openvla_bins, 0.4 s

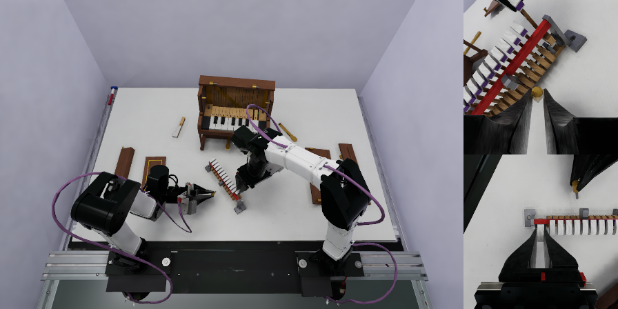R 32 116 933, -14 57 81, -56 -72 41, 9. L -72 138 971, 99 7 15, -9 99 9, 11. Camera 971, 1 -51 -86

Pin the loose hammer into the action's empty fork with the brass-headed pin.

128 129 129 127 129 128 0 128 128 128 128 128 128 0
